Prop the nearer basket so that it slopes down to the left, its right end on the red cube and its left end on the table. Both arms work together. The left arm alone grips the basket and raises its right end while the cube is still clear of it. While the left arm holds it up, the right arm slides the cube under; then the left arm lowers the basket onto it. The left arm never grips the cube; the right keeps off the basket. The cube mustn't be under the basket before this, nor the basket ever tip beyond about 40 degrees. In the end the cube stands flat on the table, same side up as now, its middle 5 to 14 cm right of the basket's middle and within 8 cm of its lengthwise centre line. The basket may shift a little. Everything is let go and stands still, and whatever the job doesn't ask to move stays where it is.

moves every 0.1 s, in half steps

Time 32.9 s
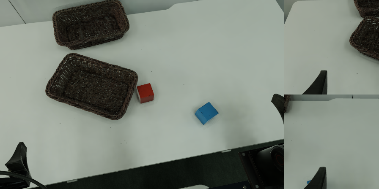C565 R585597296478551583597502524100 L430599267477551583597505524100

R489512516500492498500 L504506509496506499500
R477524530498482498500 L509512518493510496500
R462536547499476496500 L512520529489514496500
R452540555499474496500 L515522538487516495500
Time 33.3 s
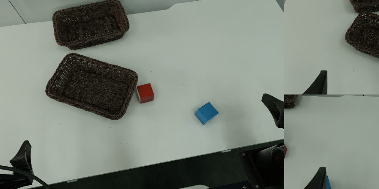C565 R581602300471553580594502533100 L432602269482555582598504518100

R454536556501476494500 L513520537487514495500
R448534553503476495486 L516520540487514495460
R442534551503478495486 L520522543487512495460
R437536550504478493492 L523524546487514495472
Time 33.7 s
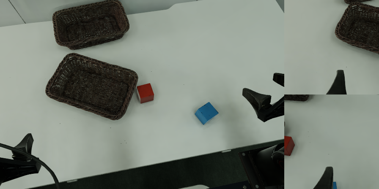C565 R572609308462555574589500545086 L435605275490562578599503509064

R452524537503482495500 L517516534491510496491
R448524532506480493500 L523518535488510498500
R440530533506478493500 L525522538486510499500
R429538536506474491500 L533526546484512499500
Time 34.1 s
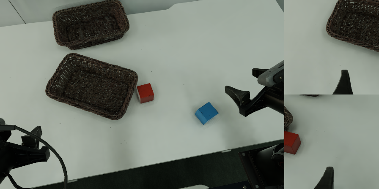C565 R564615314456557570583496555086 L438609280496568573600503503059

R447526528506482493500 L528518534490510498500
R444526525506480493500 L532520535490510500500
R438532524506476493500 L537524540489510502500
R428542524504470491500 L544528546485512501500
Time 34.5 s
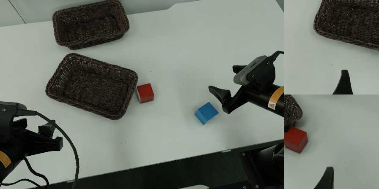C565 R555621318451559565576492564086 L444614285500574567600503496059

R424544523503464495500 L551530549487512502500
R422546521503462495500 L557528551487512502500
R432538515500464498500 L554522544491510502500
R436536515498464500500 L556522544491510502500
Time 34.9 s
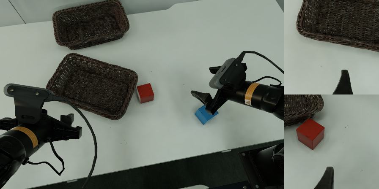C565 R544630321443562554561489578086 L451620292503580560599505489059

R433536517497462504500 L562526547491510504500
R444528515499468504500 L555520542493510503500
R446528515499466506500 L559522543493510503500
R447532518496462507500 L563528543493510503500
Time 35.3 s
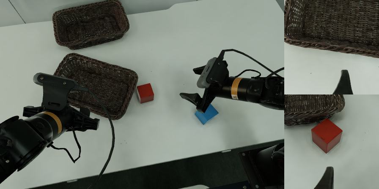C565 R536636323434563541547493588086 L460625297503584554598507483059

R456526515496466507500 L555522538495508503500
R459528512498464510500 L557526538495508503500
R461530512496464511500 L563530540495508505500
R467526514498468512500 L556526536497506504500
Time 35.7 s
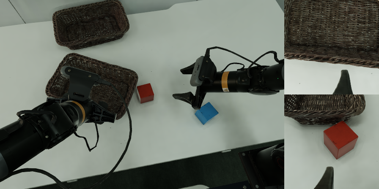C565 R530642326425561525530497595086 L468630303502587550597510478059

R467526512498466512500 L558530536497506504500
R469530512497462514500 L561536539497506504500
R473524513500468512500 L554532534497506504500
R476526509500468512500 L552534533499506504500
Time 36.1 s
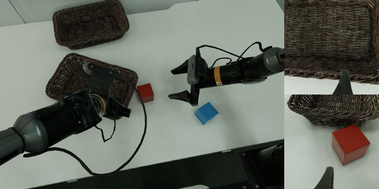C565 R525647328419557510513501599086 L476637308501588547596512475059

R478526510500470512500 L549534530499506504500
R480524508500472512500 L545532528499506504500
R482520507500474510500 L540528523
R485518503500478508500 L535526519500504502500
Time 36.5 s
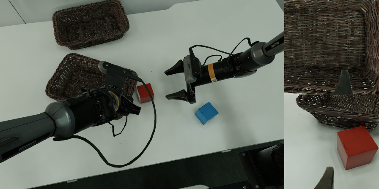C565 R522652330415553498499502600086 L482642312500589546595515472059

R487514503498482508500 L529522516
R489512502498486508500 L526518513500502502500
R489510502498488508500 L522514513
R492508500499490506500 L520512510500502502500
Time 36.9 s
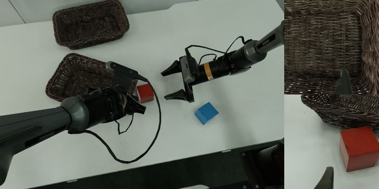C565 R520654330414551491491502600086 L485646314499589545594516471059

R492508500499490506500 L516512510
R494506501499490504500 L515512507
R494506501499492504500 L515510507
R494506501497492504500 L515510507500502500500
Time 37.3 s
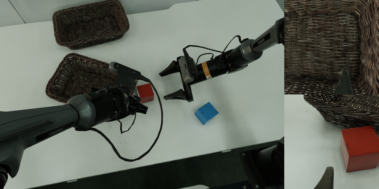C565 R520656331414550488487502599086 L486648314498589545594517470059

R494504499497494504500 L513506507
L511502504
L509500504
L507498504
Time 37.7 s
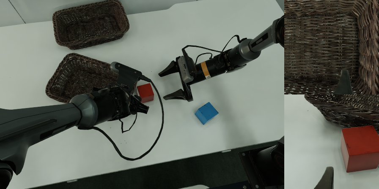C565 R519656331414549486485502599086 L487648315498590544594517470059

L508498502
L508498502
L506500501
L504500501
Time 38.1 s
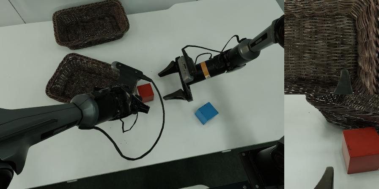C565 R519656330414548485484503599086 L488648315498589545594517470059

hold
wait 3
R486512499501502506500 L505518513502502500500
R470524498500504510500 L511536525
R457536499502504513500 L512552533504502499500
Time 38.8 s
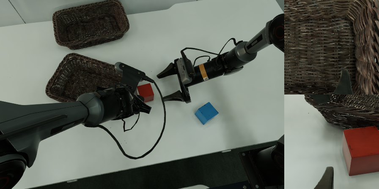C565 R517659330412546485486504599086 L489652317499589545593517468059

R447538499503504515500 L508558538505502497500
R449534500504504511488 L503554535
R455528499505504507488 L499548533
R465520501504502503493 L499534526
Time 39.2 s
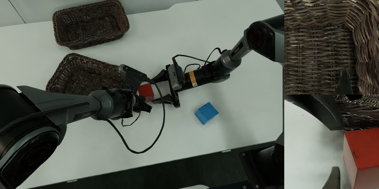C565 R510665329410542487487503599074 L491661321501589546592517466059

R473514501 L496524520
R483508503 L495514513500496498460
R489506502 L494508509500496498460
R493504503 L494504507500496498460
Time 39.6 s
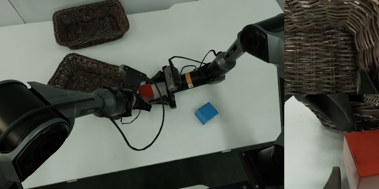C565 R507667329410541487487503599074 L491664323501588547593517466021

R494502501 L495502505500496500474
R496500501 L495502505500496500484
R496500501 L495502503500496498484
R498500502504500501460 L494496501499496496484
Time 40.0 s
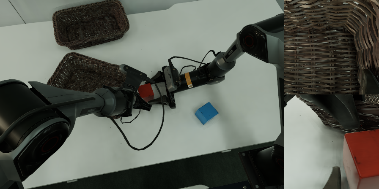C565 R507667329410541487487503599066 L491664324501588547592518466016

R498500502504500501460 L496490499497496493490
R498500500502500500460 L495476497496498491490
R498500500500500500460 L495462497495498487490
R498500500500500500460 L491450494493498482490
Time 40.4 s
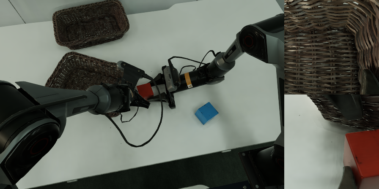C565 R507667329410541488487502599052 L489660324503589546593514466016

R500500500500500500460 L487442493494498480490
L481436494492498478490
L478434496493498476490
L474436499491498476490
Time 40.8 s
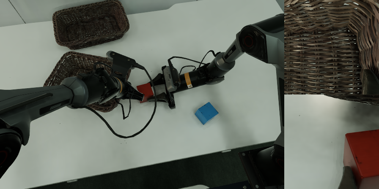C565 R507667329410541488487502599052 L486649325513589543594504465014

L474444499492496478490
L478456496491496482490
L480464496493496486490
L482468496492498488490
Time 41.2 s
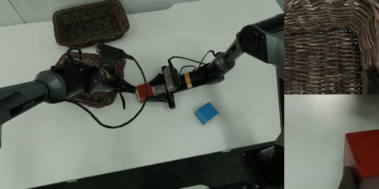C565 R507667329410541488487502599052 L483642326520589541594494466013

L482470496494498491490
L486474497494498491490
L489478496495498493490
L491478496495500493490
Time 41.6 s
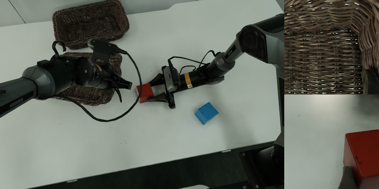C565 R507667329410541488487502599052 L481639326524589539594490467013

L491478496495500493490
L490478498497500493490
L493480496497500495490
L496484497
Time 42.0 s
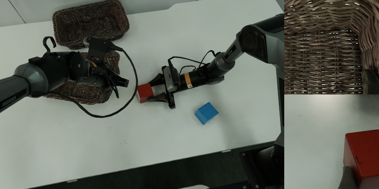C565 R507667329410541488487502599052 L479638327525589537594487467013

L499486496
L501488496
L501488496
L501490496
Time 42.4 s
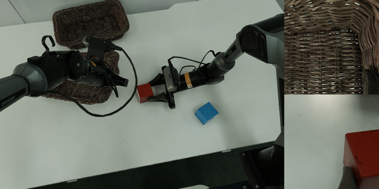C565 R507667329410541488487502599052 L479637326525589537594487467013

L501490496
L502490498
L502494498
L502496500
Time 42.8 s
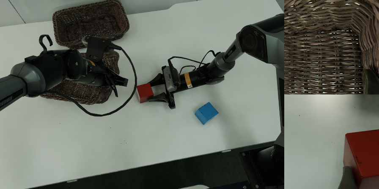C565 R507667329410541488487502599052 L479636326526589537594486468013

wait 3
R486498497
R473498494500502500490
R448496487500506500490
R430496484500508500490
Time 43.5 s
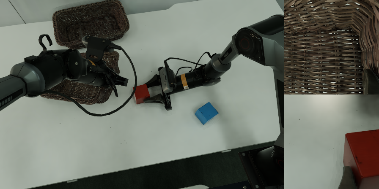C565 R502667328410541488488502599052 L479636326526589537594486468013

R418496483500508500490
R412496482500508502490
R427496487500508502490
R431496488498510502490
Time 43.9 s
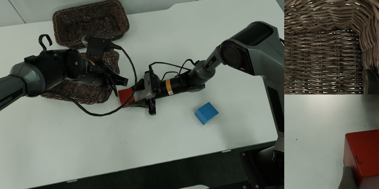C565 R489667324409541491491501600052 L479636326526589537594486468013

R429496487498510500490
R435496489498510500490
R443496490498508500490
R462498494498506500490
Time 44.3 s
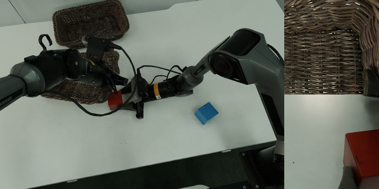C565 R479667322409541495494501600052 L479636326526589537593486467013

R474500499
R484500501
R489498502
R494498501498502500524
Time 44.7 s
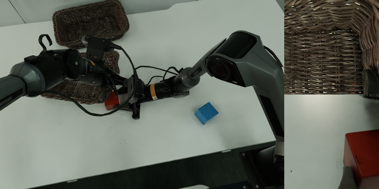C565 R477667322409541495495501600054 L479636326526589537593486467013

R496498501498502500524
R500498500498502500520
hold
R520494500
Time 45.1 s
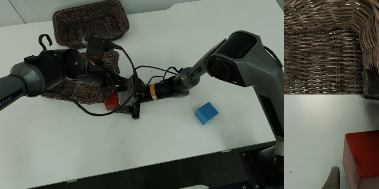C565 R477667322409541496496501600075 L479636326526589537593486467013

R539492500
R563484501 L504506499502500502490
R571478502 L509512498503500505490
R555478501 L507512497503500505490
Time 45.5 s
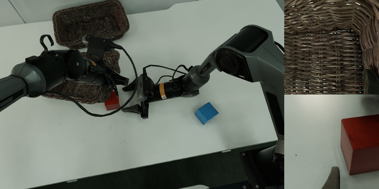C565 R486666323409542497498503600075 L480636326526589538594487468013

R547480498 L514524493504500511490
R542480496 L518534491503500515490
R536482495 L516534491503500515490
R526486495 L514534493503500513490
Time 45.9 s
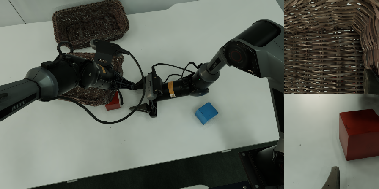C565 R492664323409542496497503600075 L482639326520589540594493468013

R519488496 L512532492504500511490
R515488495 L511530494502500511490
R513488495 L509526494502500511490
R509490494 L507526493502500509490
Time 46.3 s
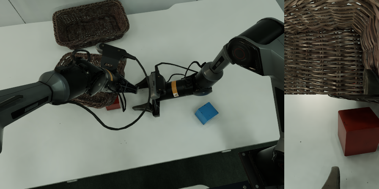C565 R494664323409542497497503600075 L484642325515589542595499468013

R505490495 L507524493502500509490
R503490495 L507524493500502508490
R503492496 L507522493501502506490
R503492496 L506520493499502506490
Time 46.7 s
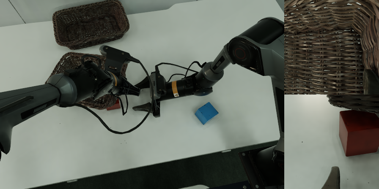C565 R494663323409541496497502600075 L484644325512589543595503468013

R503494496 L503516495
R503496496 L503514495
L501512494
L501512494
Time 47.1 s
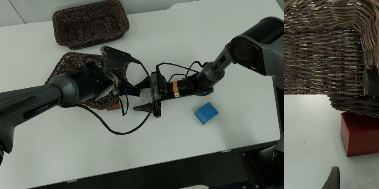C565 R495663322409541496496502600075 L485645325511589544595504468013

L501512494
L501510494
L501508496
L501506496
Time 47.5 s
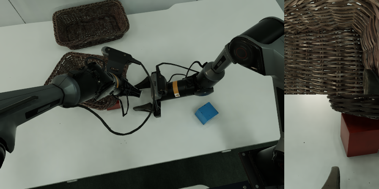C565 R495663322409541496496502600075 L485645325511589543594504467013

L501506496
L501504496
L501504496
L498504498
L498502498
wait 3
L500502498500500500540
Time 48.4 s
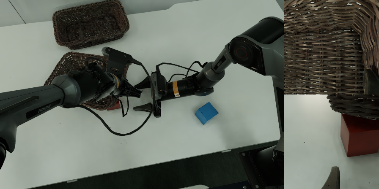C565 R495663322409541496496502600075 L485646325511590543594505467016

L500500498500500500540
L498498498500500500532
L500492502502500500512
L497474493
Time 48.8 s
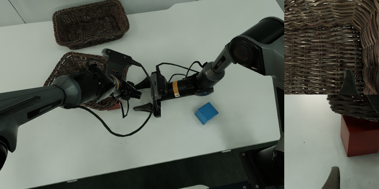C565 R495663322409541496496502600075 L485646324511590543594504467051

L495458485
L489436473
L486422467
L485426464
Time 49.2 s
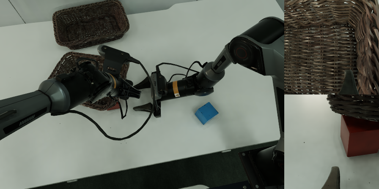C565 R495663322409541496496502600075 L484637320511589544595503469051

L486434467
L490456480
L494474489
L496486497
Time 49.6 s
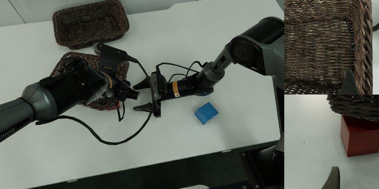C565 R495663322409541496496502600075 L483632317511590543595504469051

L498488500
L498486502
L498488502
L500490502
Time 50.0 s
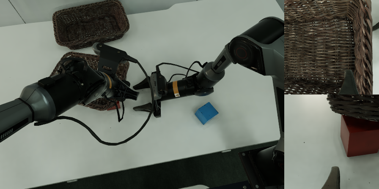C565 R495663322409541496496502600075 L483631317510590543595504468051

L500492502
L502494502
L500496502
hold
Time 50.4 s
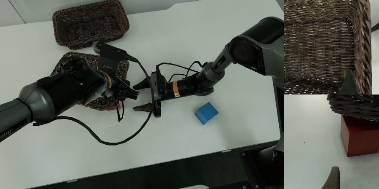C565 R495663322409541496496502600075 L483631317511590543595504468051

hold
hold
hold
hold
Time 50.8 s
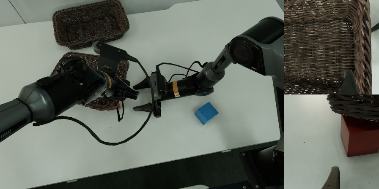C565 R495663322409541496496502600075 L483631317511590543595504468051

hold
hold
hold
hold
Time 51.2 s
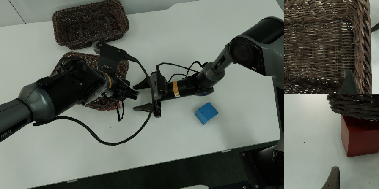C565 R495663322409541496496502600075 L483630317511590543595504468051

hold
hold
hold
hold
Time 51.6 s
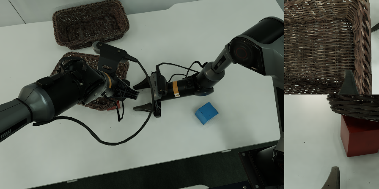C565 R495663322409541496496502600075 L483630317511590543595504468051

done
